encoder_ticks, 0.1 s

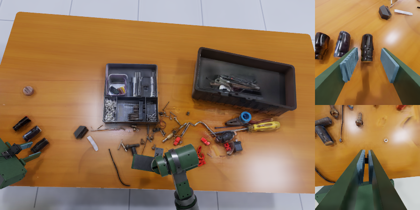R joints 116 -103 -108 -103 -11 124 28, 373 -143 40, 16 -5 -99, -23 -97 1, 7. L joints -88 -70 109 -126 -34 77 18, 454 281 38, 42 -51 -75, -76 -65 1, 43. Camera 242 -58 918, 37 -12 -92, -9 -99 9
3373,878,821,881,1927,3454,2372,7,1045,1248,3285,612,1662,2926,2255,43

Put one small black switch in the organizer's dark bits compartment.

3427,870,822,874,1943,3491,2317,0,1039,1278,3255,551,1626,2971,2229,43
